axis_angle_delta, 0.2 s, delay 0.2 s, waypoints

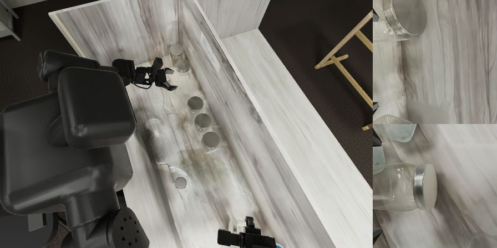R 380 -441 125, 12 -7 -99, 46 89 -1, 98. L 363 391 109, 88 -14 -45, -15 -99 2, 98. Camera 196 -210 1009, 13 34 -93, 93 -36 0

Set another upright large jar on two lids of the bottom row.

right position: 0.0 0.1 -0.1; rotation: 0.78 0.45 0.43 0.1; gripper: 9.8
left position: -0.7 7.2 -0.8; rotation: 0.06 0.25 0.97 11.6; gripper: 9.8
